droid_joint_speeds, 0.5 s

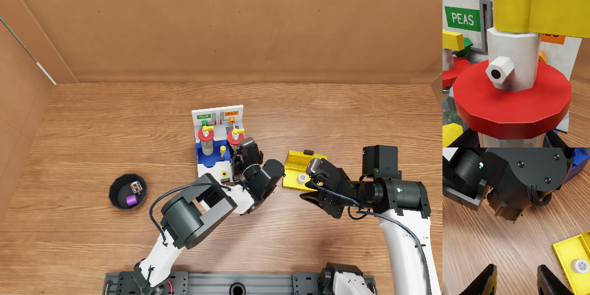R joints -5 61 61 -72 -39 -60, 214 -166 241, 30 60 -74, 87 -49 -4, 32. L joints -51 124 61 42 -75 -23, 406 12 131, 90 43 -10, 43 -90 4, 38. Camera -18 47 923, 46 1 -89, 1 -100 -1

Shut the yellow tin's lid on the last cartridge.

[0.00, 0.00, 0.00, 0.00, 0.00, 0.00, 0.66, 0.01, 0.12, 0.07, 0.16, 0.00, 0.06, 0.71]
